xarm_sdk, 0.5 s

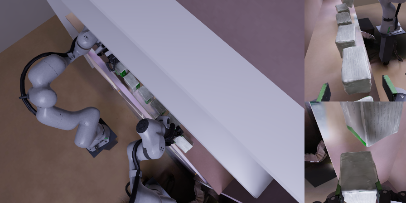R 348 -134 98, 36 -45 -82, 92 1 40, 51. L 399 396 100, -6 -90 -42, -100 7 -2, 88. Camera 164 -108 1237, 19 20 -96, 73 -68 0
right.set_servo_cartesian([348.0, -133.8, 98.2, 154.2, 24.8, 78.9])
right.set_gripper_position(497)
left.set_servo_cartesian([399.3, 396.3, 99.6, -177.3, -64.9, -96.6])
left.set_gripper_position(850)

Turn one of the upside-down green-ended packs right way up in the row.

right.set_servo_cartesian([383.5, -134.5, 65.0, 153.1, 29.6, 77.9])
right.set_gripper_position(110)
left.set_servo_cartesian([399.5, 396.2, 99.7, -177.3, -64.8, -96.6])
